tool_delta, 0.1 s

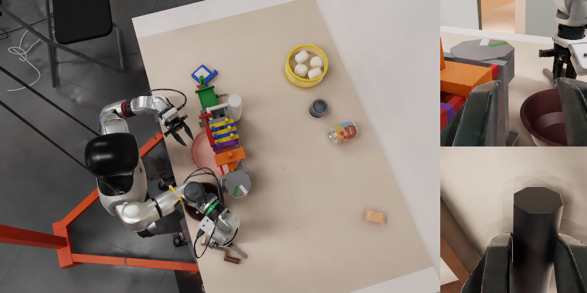R 13 1397 97, 5 100 -3, 60 0 80, 18. L -110 1219 408, 60 -5 -79, -80 0 -61, 27. Camera 1413, 0 95 30, 100 0 0

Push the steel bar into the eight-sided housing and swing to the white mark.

R498500471501500496482 L500500500500500500499
